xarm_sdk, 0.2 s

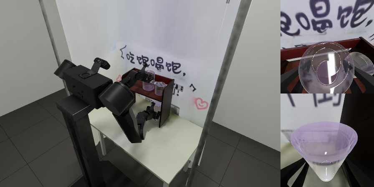R 553 -74 101, 96 -4 -26, -4 -100 0, 81. L 565 35 392, 90 -10 -42, -11 -99 0, 87. Camera -409 -674 1050, 64 52 -56, 63 -77 0
right.set_servo_cartesian([553.2, -74.5, 101.0, 179.8, -74.9, -2.1])
right.set_gripper_position(687)
left.set_servo_cartesian([564.9, 35.1, 392.1, 179.8, -65.2, -6.0])
left.set_gripper_position(741)

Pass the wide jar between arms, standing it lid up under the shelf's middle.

right.set_servo_cartesian([550.8, -73.0, 99.7, 180.0, -75.0, -2.3])
right.set_gripper_position(694)
left.set_servo_cartesian([564.6, 36.3, 393.3, 180.3, -65.0, -6.3])
left.set_gripper_position(389)
